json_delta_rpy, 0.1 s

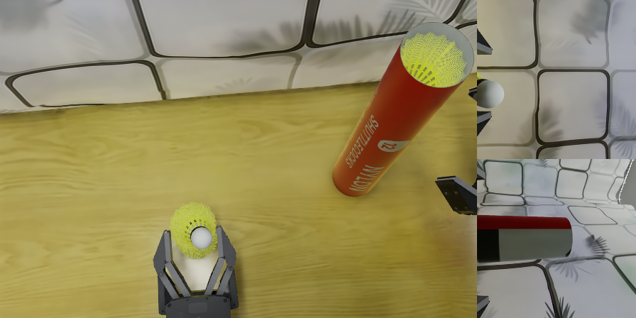R 345 -225 277, 47 77 43, 85 -52 0, 106. L 289 70 123, 97 -3 25, -3 -100 -1, 60. Camera 152 27 844, 31 -4 -95, -11 -99 0

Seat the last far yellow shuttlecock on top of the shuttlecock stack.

{"right": {"grip": 0.99}, "left": {"position": {"x": -5.2, "y": 0.4, "z": 0.6}, "grip": 0.57}}
